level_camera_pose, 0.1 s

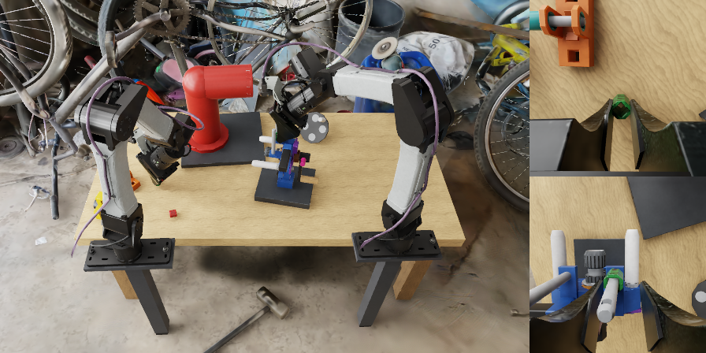R 48 816 872, -65 75 12, 21 2 98, 41. L -313 973 842, -55 77 32, 57 7 82, 18. Camera 1402, 0 75 66, 100 0 0
R512704468435575512521502598041 L422743461445577532557507582018

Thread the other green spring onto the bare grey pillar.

R514697466431570517526502597041 L427735461452580535567508573000
